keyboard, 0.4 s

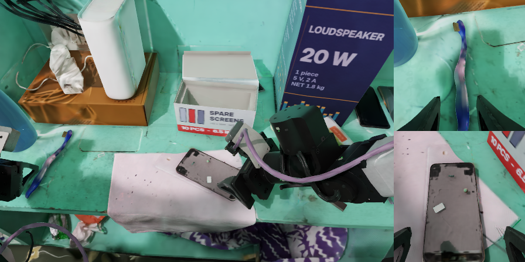R 76 476 290, -62 68 39, 53 0 85, 90. L -367 478 293, 15 69 71, 98 -1 -19, 35. Camera 532, 0 77 64, 100 0 0

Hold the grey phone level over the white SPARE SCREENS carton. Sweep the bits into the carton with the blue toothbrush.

R> d1 L> r1 x1
